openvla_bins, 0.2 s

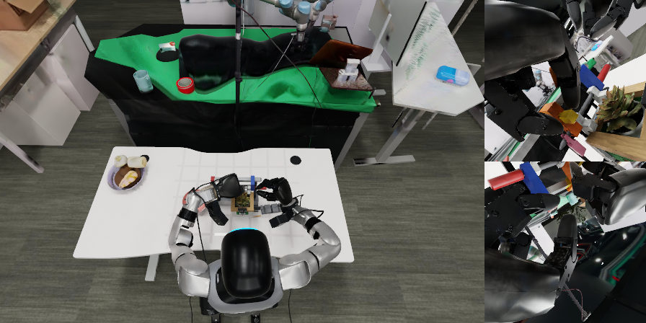R 61 107 991, -90 -5 43, -21 -82 -54, 16, tips -8 76 126, 1 101 124, -44 50 62. L -41 112 1052, -2 5 100, -100 1 -2, 22, tips -14 -72 125, -13 -104 124, -52 -47 58. Camera 1138, -1 -57 -82

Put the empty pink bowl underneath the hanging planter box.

128 128 128 128 128 128 56 128 128 128 128 128 128 128 128 128 128 127 112 128 128 128 71 128 128 128 128 128 128 128 128 128
